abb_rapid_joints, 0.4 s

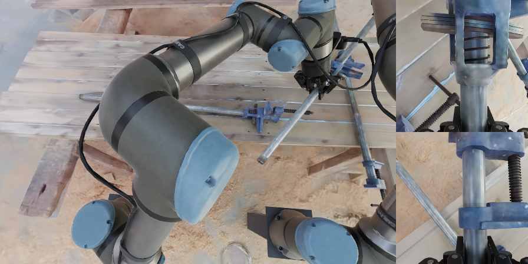R joints -100 -135 -47 -73 79 26, 815 -629 216, 22 -26 -94, -61 -79 7, 26. L joints -126 -128 -67 -71 62 1, 455 -360 177, -22 -44 -87, -56 -67 49, 26. Camera 67 -1 758, 36 7 -93, 8 -100 -4
T_ROB_R: MoveAbsJ [-99.7,-135.5,-47.3,-72.7,78.6,25.8], vmax, fine, tool0;
T_ROB_R: g_MoveTo 26.0;
T_ROB_L: MoveAbsJ [-126.4,-127.7,-66.9,-71.3,61.7,0.8], vmax, fine, tool0;
T_ROB_L: g_MoveTo 25.5;

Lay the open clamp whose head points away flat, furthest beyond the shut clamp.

T_ROB_R: MoveAbsJ [-99.6,-135.1,-47.4,-73.1,79.1,29.3], vmax, fine, tool0;
T_ROB_R: g_MoveTo 0.2;
T_ROB_L: MoveAbsJ [-124.6,-127.2,-64.7,-76.8,62.7,6.2], vmax, fine, tool0;
T_ROB_L: g_MoveTo 0.0;
